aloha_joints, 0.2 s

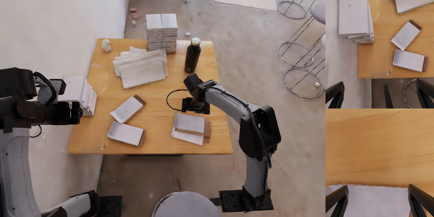R joints 25 123 96 -54 5 32, 409 -136 42, 17 -1 -98, -13 -99 -1, 84. L joints 12 77 98 -84 5 12, 276 352 304, 48 0 -88, -2 -100 -1, 98. Camera -5 48 818, 49 -3 -87, -4 -100 1
[0.210, 1.342, 1.719, -1.463, 0.095, 0.212, 1.00, 0.434, 2.140, 1.669, -0.948, 0.084, 0.562, 0.86]

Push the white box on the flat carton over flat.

[0.210, 1.342, 1.719, -1.463, 0.095, 0.212, 1.00, 0.435, 2.179, 1.697, -0.938, 0.123, 0.645, 0.85]
